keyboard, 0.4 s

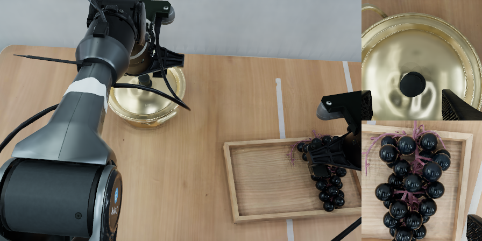R 282 600 230, 0 99 12, 99 -2 14, 99. L -74 565 401, 3 95 32, 100 0 -8, 56. Camera 707, 0 89 46, 100 0 0

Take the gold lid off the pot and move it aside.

R> d1 f29 w7 k2 j1 L> d1 f34 w7
